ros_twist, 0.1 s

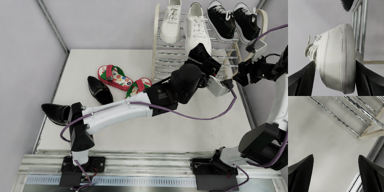R 344 -396 284, 71 35 -61, 53 -83 15, 62. L 305 -168 440, 80 -59 1, 0 -2 -100, 50. Camera -119 15 861, 51 1 -86, 2 -100 -1

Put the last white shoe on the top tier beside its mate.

right_twist: {linear: {x: 0.004, y: 0.003, z: 0.018}, angular: {x: 0.10, y: -0.01, z: -0.17}}
right_gripper: {position: 0.062}
left_twist: {linear: {x: 0.136, y: -0.021, z: 0.001}, angular: {x: 0.03, y: 0.01, z: -0.05}}
left_gripper: {position: 0.009}
